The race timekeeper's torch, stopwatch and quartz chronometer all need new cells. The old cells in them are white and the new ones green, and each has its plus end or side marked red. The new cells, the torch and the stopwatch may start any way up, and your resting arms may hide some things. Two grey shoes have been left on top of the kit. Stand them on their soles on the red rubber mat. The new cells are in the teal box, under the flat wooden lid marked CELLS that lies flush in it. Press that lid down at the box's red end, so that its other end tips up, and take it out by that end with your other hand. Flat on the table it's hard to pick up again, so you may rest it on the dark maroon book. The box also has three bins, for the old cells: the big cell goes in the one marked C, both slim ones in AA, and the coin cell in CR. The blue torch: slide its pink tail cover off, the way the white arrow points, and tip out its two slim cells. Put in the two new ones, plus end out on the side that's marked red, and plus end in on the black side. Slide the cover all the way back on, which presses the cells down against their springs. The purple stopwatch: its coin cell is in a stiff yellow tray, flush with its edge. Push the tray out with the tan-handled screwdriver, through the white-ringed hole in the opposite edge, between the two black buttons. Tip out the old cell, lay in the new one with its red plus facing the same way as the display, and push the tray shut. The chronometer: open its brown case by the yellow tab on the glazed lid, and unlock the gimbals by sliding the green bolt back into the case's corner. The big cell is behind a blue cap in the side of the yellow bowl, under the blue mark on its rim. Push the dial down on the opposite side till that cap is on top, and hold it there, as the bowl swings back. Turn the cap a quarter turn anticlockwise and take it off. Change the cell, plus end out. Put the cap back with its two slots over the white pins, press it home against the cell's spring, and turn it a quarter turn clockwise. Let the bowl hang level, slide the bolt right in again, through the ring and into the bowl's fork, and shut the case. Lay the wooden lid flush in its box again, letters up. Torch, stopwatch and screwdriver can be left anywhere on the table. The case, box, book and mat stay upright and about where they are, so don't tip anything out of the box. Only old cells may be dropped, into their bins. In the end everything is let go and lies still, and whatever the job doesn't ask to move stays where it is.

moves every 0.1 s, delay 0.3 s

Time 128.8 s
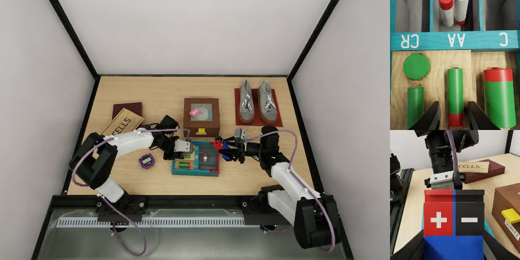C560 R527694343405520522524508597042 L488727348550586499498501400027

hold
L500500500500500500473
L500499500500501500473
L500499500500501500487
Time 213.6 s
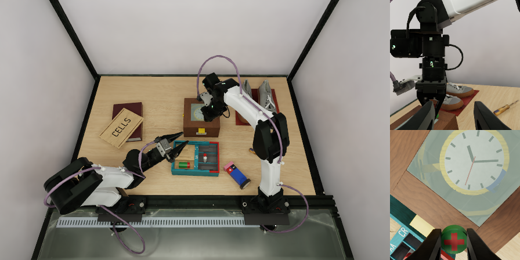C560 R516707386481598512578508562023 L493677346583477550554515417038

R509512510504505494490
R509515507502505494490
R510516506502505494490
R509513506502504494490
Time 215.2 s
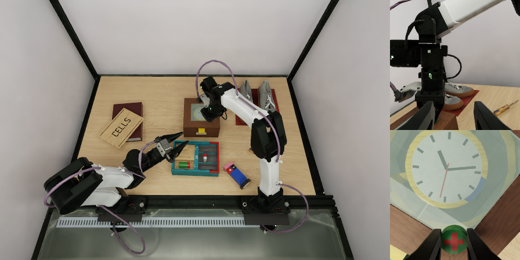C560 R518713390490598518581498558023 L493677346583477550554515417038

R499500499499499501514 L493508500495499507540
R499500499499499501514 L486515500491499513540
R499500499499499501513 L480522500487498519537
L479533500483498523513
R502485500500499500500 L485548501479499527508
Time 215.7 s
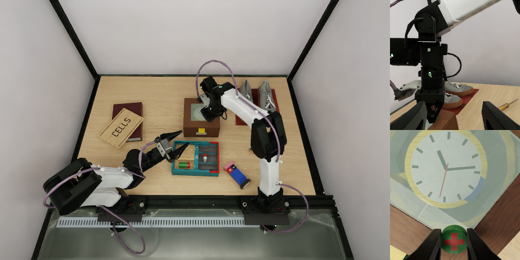C560 R518713390490598518581498558035 L490676346583479552555515418080

R505471500501499498500 L488552502477500528500
R506462501502498498500 L490543502480500524500
R519467504507495494512 L486539499481501524500
R535481503510493489512 L483535497482501523500
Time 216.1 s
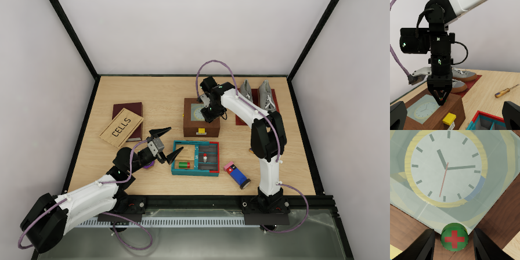C560 R519712390491598517581498558036 L484680346583497556555515418089

R549490502513491484508 L479532496482501524500
R555487506517490483500 L478532494482501525500
R540480513517492489500 L478531492482501525500
R523478516515494494500 L477530491482501524500
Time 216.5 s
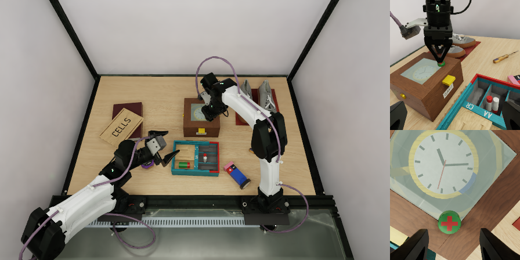C560 R524709388497598518577491563047 L479691348579525556555512417089

R509480514511496497500 L476531490481501524500
R505485510508498499500 L475532491480501524500
R505486507507499499500 L475531491481501524500
R505486506506499500500 L474528491482501524500
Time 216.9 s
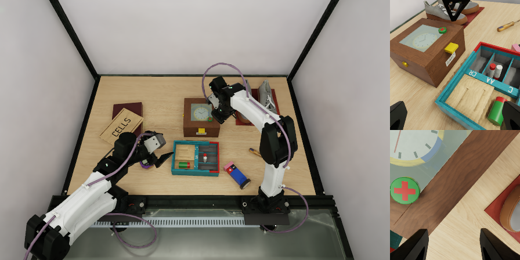C560 R532708390504596527572478566047 L472698348570549552554511417089

R505487504505500500500 L473526492483500524500
R504489503504500500500 L472524493484500524500
R503494502 L471522493485500524500
L470522493485499524500
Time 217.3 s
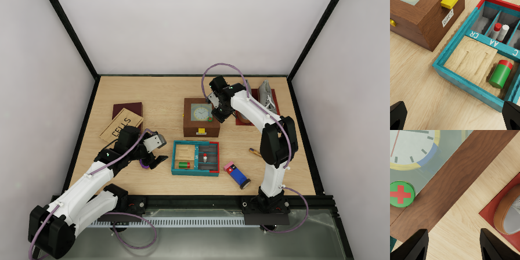C560 R533705391504595531570475567047 L465708346554575539553507415089

R500502500 L470521493484499524500
R500503499 L469520494484499524500
R500503499 L471517495485499522500
R500503499 L473515495487499520500
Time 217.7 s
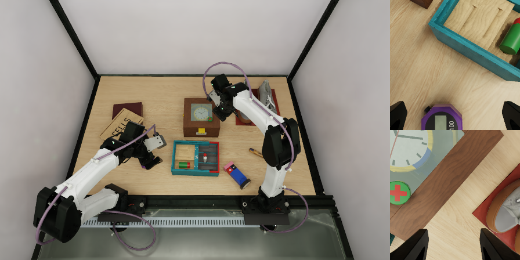C560 R534704392504594533570474566047 L459716346537589527553504415089

R499502500 L476511494489500517500
L483505495493500512500
L485502496494500510500
L487501496494500509500
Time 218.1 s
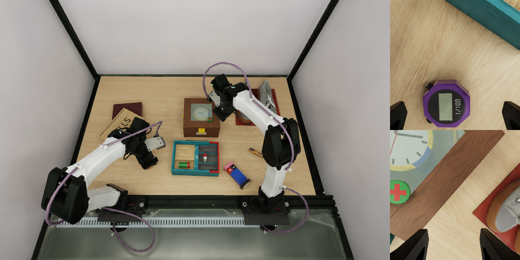C560 R534704391504594533570474566047 L452722345519597515553503415089

L488501497494500509500
L488502497493500509500
L488502496493500509500
L488502496493500509500
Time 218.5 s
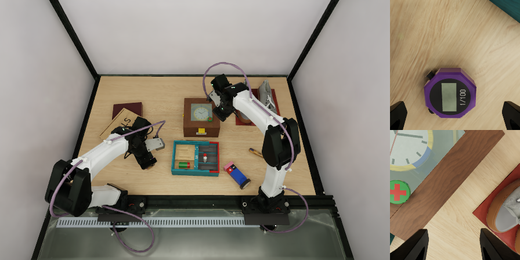C560 R534704391504594533570474566047 L449725345510599511554503416089

L489500496495500507500
L492497495496500505500
L494495496497501503500
L495495496497501503500
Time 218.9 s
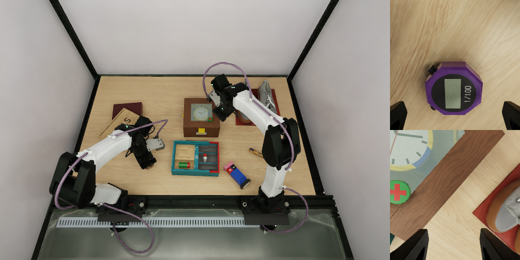C560 R534704391504594533570474566047 L447727345504600506554503416089

L496495496497501502500
L496495496497501502500
L496496496
L497498496
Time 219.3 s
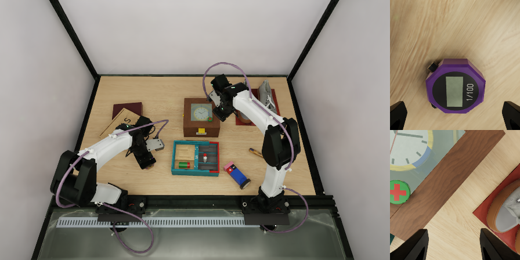C560 R534705391504594533570474566047 L446727345502600506554504416089

L498499497
hold
hold
hold
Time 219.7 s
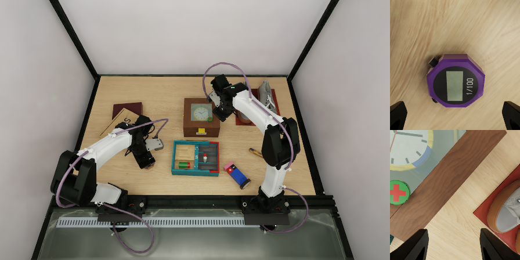C560 R534705391505594532570474566047 L445726344501600504553503415089

hold
hold
hold
hold
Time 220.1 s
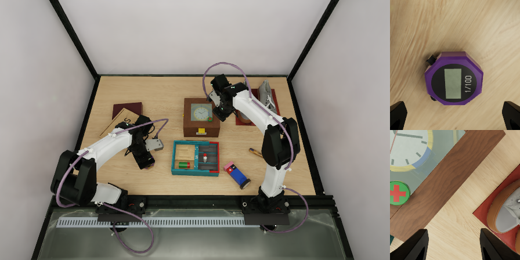C560 R534704392504594533570474566047 L445726344501600503553502415089

L501508501
L502517502
L503523502
L503526501
L502525498
L502518498
L502515498
L502514498
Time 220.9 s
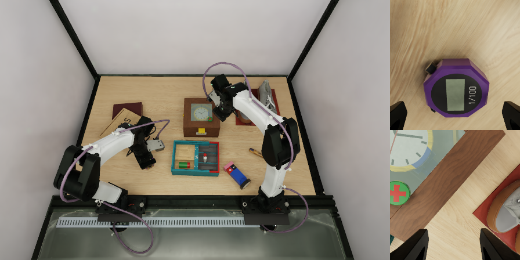C560 R534704392504594533570474566047 L446731345500600502553502415089

L501516497
L501518495
L501517495
L501515495
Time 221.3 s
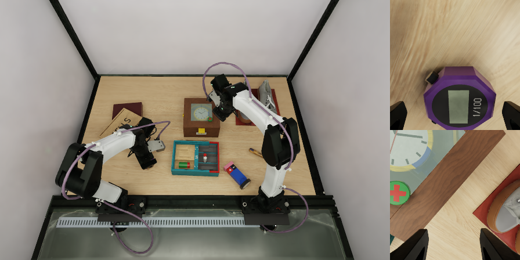C560 R534704392504594533570474566047 L446733346501600504553502415089

L501512495
L501509495
L500508494
L500508493
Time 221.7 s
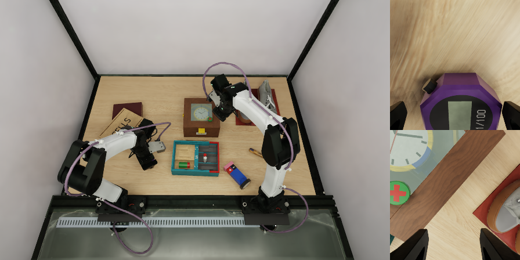C560 R534704392504594533570474566047 L446736347501600503553502415089

L500508493
L500506493
L500503497
hold
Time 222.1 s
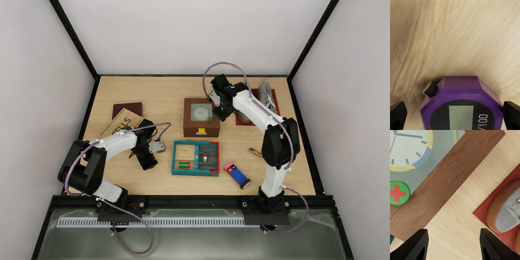C560 R534704392504594533570474566047 L446737346501600503553502415089

hold
hold
hold
hold
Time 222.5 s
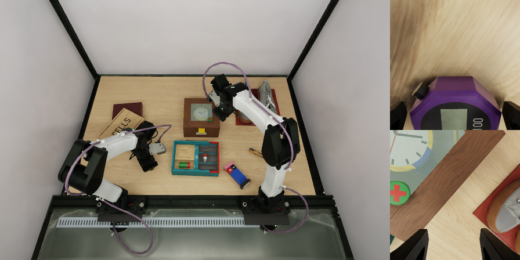C560 R534704392504594533570474566047 L446738345501600503553502415089

R497499486503495495500 L500500499500500500460
R493499471506491491500 L500500499500500500460
R495499469506490490500 L500500499500500500460
R494494463509488488500 L500500500500500500460
R496488468513487487500 L500500500500500500460
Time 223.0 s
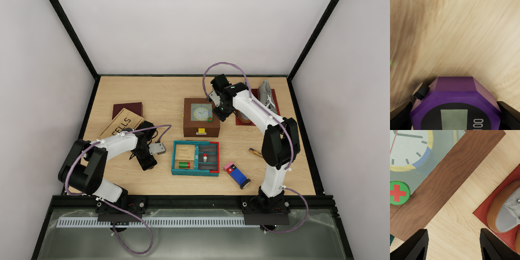C560 R533706390506594532569472567047 L446738345501600503553502416066

R501492474512489487500 L500500499500500500460
R500493471512488485500
R498493470513487485500
R501495474511490486500
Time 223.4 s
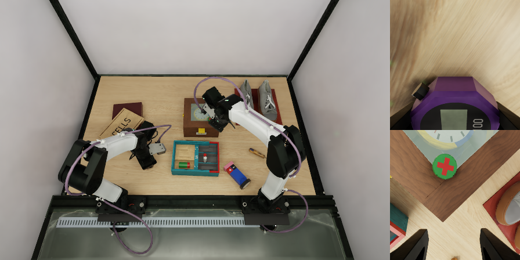C560 R529705376511592538555463574047 L446738345501600503553502416066

R500493469512488485500
R501492469513488485500
R506495472511491485500
R505495472511491486500 L502485499499499500490
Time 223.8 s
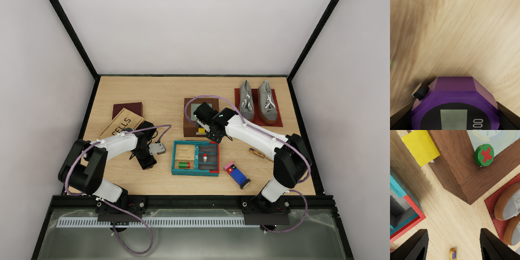C560 R525704366514587547540452578047 L446738345501600503553502416066

R507495475511493486500 L505470499499498500490
R509497472511493485500 L508456499498497500490
R510496479509495488500 L508458504
R510495479510495488500 L517459503497494499490
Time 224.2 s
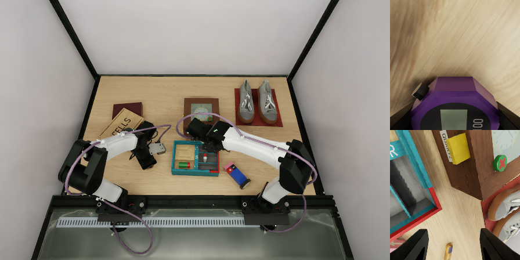C560 R522704356517581556522441578047 L446736344500600501554501416066

R511494478511494487500 L523464496493491499490
R510495472512492485500 L532462493489488499490
R510495478510494488500 L525471494491489498490
R512495480510494487500 L527473493489486498490
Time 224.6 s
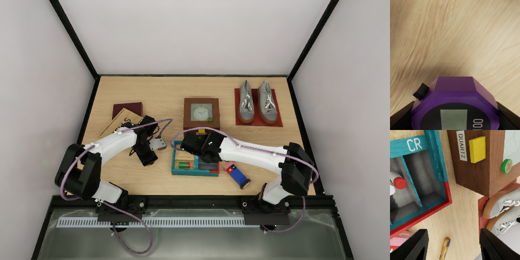C560 R520704349518577562512436576047 L450727345500600501557501418066

R512495479511494486500 L529474490487485499490
R510496475512492484500 L534471492486485498490
R506497468513489482500 L542471492486483497490
R506498469514489481500 L541473489484481497490
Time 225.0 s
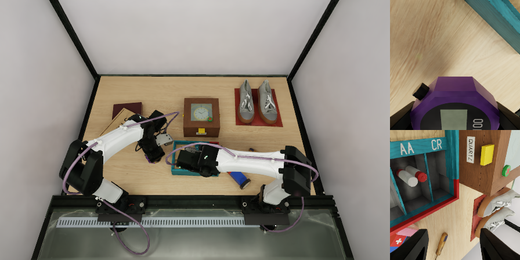C560 R518703341517572568501431573047 L458720345500600494565495424066

R507496476513491483500 L536477488485482498490
R505493475514491483500 L539478488484482498490
R502489474515490484500 L541478488484481498490
R500488477514490486500 L537480490485483498490
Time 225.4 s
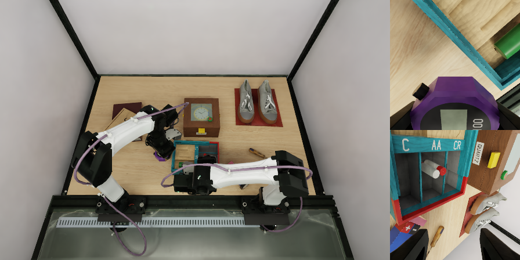C560 R516704328516565575481428567047 L471714345503599485575487435066

R503488487512493490500 L540481489485482497490
R507487501509497493500 L541482488484481497490
R508487509508499495500 L537483489485483497490
R506489508507498496500 L542484489484483497490
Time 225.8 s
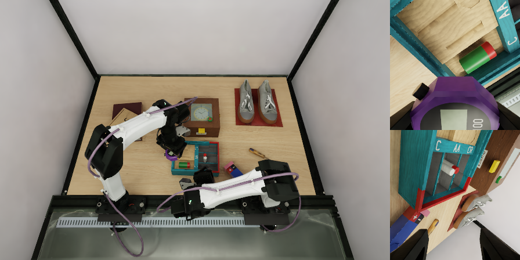C560 R514705318515557581466427559047 L482711343507597475583480449066

R505490508507498496500 L543485488483481497490
R505490508507498496500 L538485490485484497490
R504492507506499497500 L542489489484483497490
R503494505504499497500 L544492489483482497490
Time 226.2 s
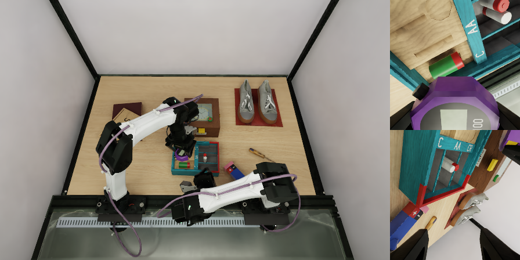C560 R515704318516555582465426557047 L493709342512593466590475465066

R503498503 L539492491485484497490
R502500502 L540496491486484496490
L538496493487485495490
R501502500 L539496496489486494490
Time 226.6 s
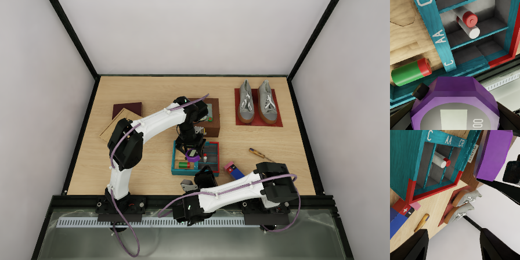C560 R516701320516551585463424553047 L504710340518589457594472482066

R501502499 L537496498490488493490
R501502499 L529493499493491494490
R501502499 L523488496494493494490
R501502499 L519483493496495493490
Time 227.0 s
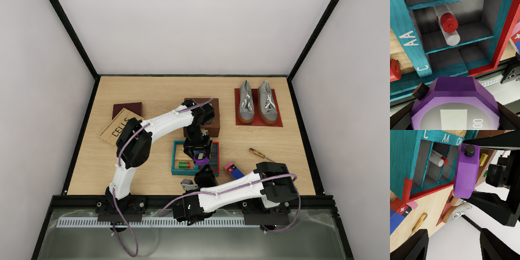C560 R516701320516550585463424553047 L511714338522585452596473497066

R501502499 L517482491496496493490
R501502499 L515482489496497493490
R501502499 L512481488496498494490
R501502499 L510480488496498494490
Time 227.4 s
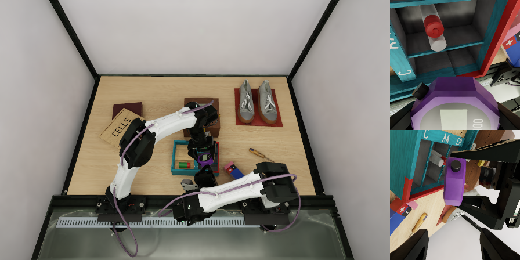C560 R516701320516550585463424553047 L515714337525583451596472503066

R501502499 L508479487497498494490
L507479489497498494490
L506479491498499493490
L507478495498499493490
